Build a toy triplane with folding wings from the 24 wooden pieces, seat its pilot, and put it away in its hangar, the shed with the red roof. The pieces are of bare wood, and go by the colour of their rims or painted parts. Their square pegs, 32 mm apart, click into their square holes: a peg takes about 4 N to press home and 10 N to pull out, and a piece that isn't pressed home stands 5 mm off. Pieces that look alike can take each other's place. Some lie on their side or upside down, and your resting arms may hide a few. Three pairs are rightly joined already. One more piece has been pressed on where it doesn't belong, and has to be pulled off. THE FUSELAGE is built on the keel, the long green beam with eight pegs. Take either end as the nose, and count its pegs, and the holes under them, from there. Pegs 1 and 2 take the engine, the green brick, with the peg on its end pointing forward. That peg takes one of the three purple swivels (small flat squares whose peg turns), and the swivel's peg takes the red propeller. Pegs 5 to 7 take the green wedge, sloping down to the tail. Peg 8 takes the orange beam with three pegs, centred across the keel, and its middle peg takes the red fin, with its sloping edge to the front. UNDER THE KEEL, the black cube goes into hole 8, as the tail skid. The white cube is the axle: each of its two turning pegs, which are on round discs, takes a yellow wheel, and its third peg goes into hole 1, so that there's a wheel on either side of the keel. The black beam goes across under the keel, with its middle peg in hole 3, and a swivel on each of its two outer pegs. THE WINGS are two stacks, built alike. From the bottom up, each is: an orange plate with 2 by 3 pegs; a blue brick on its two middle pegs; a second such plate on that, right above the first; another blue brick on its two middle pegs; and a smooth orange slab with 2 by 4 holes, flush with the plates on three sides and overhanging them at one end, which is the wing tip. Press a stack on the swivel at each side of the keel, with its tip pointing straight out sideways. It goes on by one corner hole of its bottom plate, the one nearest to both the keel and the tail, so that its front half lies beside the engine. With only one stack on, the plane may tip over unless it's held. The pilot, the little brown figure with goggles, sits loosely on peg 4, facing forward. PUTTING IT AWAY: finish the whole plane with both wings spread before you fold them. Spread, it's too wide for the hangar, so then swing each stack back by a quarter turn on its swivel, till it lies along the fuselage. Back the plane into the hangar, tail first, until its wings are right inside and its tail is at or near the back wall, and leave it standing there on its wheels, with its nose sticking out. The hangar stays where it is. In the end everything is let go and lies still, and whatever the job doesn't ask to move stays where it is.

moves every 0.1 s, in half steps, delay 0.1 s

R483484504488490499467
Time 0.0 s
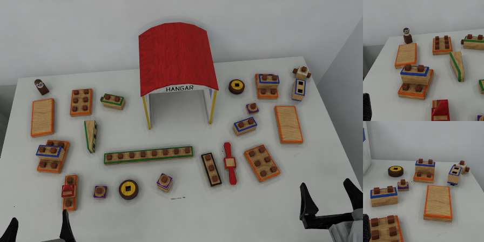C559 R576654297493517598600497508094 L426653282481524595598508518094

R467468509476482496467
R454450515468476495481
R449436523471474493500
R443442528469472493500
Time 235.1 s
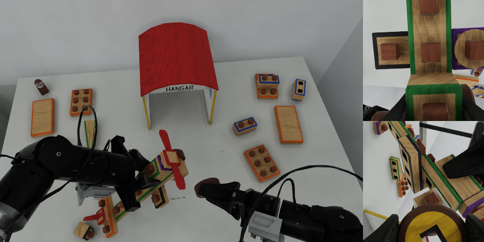C559 R509639290412530538466406495051 L484641299563576516470505595031

R460492496503498508490
R462492498503500506490
R464492498504502504490
R472488497505500507490
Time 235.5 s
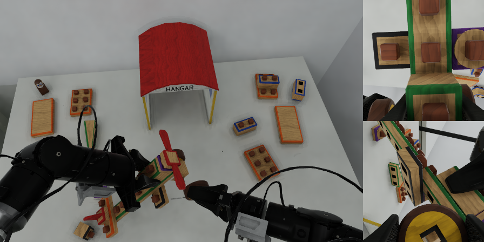C559 R503642290412530537466406496051 L484641299563576516470505595031

R476486496505500507490
R479486494508498505490
R477486492508498505490
R479484494508498505490
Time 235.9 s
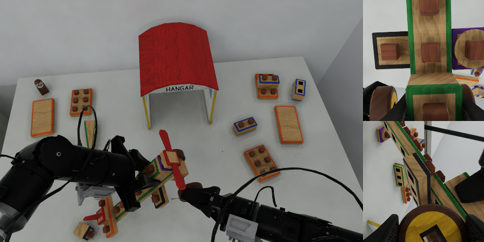C559 R501645289414532539464407498051 L484641299563576516470505595031

R480478500507496507490
R483472506507496509490
R483470506509494511490
R485468505509494511490
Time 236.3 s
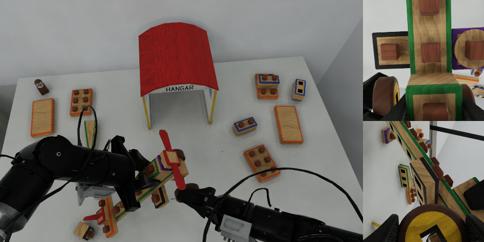C559 R499647290415535539462407499051 L484641299563576516470505595031

R486464499509494511490
R486460497509494513490
R488462495509494513490
R490464495509494511490
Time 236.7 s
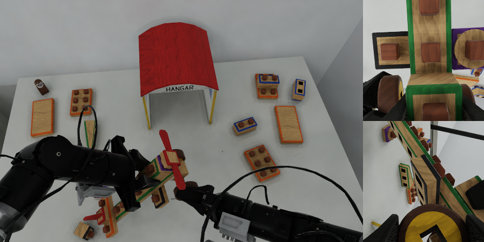C559 R499647291415535539462408499051 L484641299563576516470505595031

R488464495509494511490
R490468495507496511490
R494476495505498509490
R498486496504498504490
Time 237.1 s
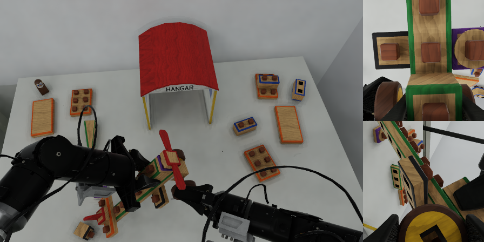C559 R498644291413531538465407496051 L484641299563576516470505595031

R500490498
R500494498
R500496498
hold
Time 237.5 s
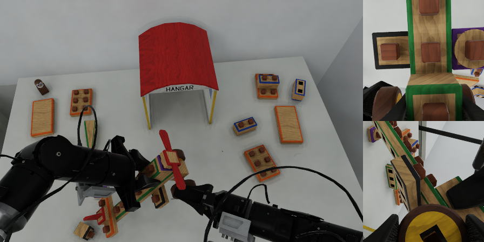C559 R498643291412529538466406495051 L484641299563576516470505595031

hold
hold
hold
R498502502
